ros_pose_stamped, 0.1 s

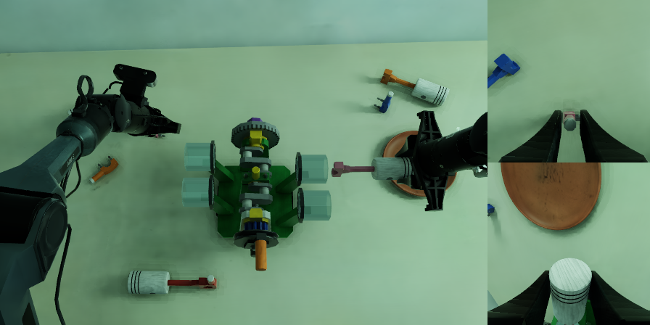R 361 -272 121, 25 26 -93, -97 1 -26, 39. L 505 203 62, 46 -14 -88, -29 -96 0, 21. Camera 18 12 855, 44 0 -90, -2 -100 -1
right_pose: {position: {x: 0.3606, y: -0.2721, z: 0.1210}, orientation: {x: -0.702, y: 0.688, z: -0.001, w: 0.183}}
right_gripper: {position: 0.0395}
left_pose: {position: {x: 0.5052, y: 0.2028, z: 0.0618}, orientation: {x: 0.959, y: -0.141, z: 0.244, w: 0.035}}
left_gripper: {position: 0.0208}

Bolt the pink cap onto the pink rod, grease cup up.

right_pose: {position: {x: 0.3605, y: -0.2720, z: 0.1211}, orientation: {x: -0.702, y: 0.688, z: -0.001, w: 0.183}}
right_gripper: {position: 0.0000}
left_pose: {position: {x: 0.5104, y: 0.2018, z: 0.0607}, orientation: {x: 0.956, y: -0.141, z: 0.255, w: 0.033}}
left_gripper: {position: 0.0210}
